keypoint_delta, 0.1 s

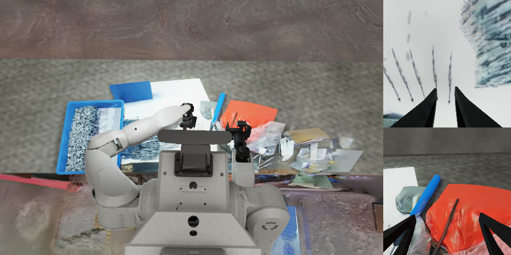R 258 1147 470, 0 38 93, 100 1 -1, 89. L -8 1251 494, 0 100 0, -98 0 20, 25. Camera 1285, 1 93 36, 100 -1 0

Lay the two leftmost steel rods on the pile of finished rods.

R501502499504500501495500501 L496507503494500502503501501
